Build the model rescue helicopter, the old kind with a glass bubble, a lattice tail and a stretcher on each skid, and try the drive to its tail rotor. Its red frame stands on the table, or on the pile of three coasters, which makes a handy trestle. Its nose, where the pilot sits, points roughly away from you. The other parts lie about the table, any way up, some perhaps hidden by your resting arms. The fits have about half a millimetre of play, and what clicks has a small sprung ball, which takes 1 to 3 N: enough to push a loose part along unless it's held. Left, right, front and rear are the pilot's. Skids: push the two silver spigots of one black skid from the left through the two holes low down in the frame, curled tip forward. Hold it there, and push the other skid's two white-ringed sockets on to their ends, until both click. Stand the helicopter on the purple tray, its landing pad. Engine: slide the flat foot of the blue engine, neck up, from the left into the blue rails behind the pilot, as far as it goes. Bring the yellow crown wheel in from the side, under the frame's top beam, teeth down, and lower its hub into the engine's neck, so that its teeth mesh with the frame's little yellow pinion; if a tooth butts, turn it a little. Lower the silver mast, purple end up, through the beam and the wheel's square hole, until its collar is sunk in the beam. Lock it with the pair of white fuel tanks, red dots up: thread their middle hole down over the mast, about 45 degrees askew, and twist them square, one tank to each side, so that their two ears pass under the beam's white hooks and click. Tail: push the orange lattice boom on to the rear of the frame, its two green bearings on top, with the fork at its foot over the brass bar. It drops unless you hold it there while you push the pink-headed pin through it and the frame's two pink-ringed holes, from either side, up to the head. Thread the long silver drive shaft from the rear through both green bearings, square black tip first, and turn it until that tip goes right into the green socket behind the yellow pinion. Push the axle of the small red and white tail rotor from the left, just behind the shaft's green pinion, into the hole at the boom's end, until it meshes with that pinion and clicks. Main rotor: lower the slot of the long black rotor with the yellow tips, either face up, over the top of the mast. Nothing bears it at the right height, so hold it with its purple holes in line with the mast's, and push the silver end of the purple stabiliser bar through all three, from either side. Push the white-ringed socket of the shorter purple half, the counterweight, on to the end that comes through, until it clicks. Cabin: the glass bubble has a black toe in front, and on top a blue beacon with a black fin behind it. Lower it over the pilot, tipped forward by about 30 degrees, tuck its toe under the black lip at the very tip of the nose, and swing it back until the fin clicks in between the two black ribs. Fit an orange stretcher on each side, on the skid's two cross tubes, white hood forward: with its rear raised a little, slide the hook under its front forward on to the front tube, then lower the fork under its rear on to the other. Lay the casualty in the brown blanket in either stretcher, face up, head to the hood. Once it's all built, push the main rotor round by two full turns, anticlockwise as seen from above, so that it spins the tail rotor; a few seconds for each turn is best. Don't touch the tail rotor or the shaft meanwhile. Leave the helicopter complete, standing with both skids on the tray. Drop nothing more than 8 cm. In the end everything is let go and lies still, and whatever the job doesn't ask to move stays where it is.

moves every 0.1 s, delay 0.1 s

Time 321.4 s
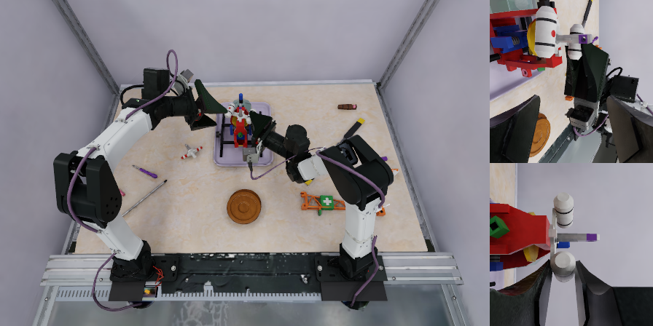C560 R496672392416497554503400499026 L473660384580544541552415491076

R497500505499483499490
R497500505499483498490
R497500505499483498490
R497500505499483498490
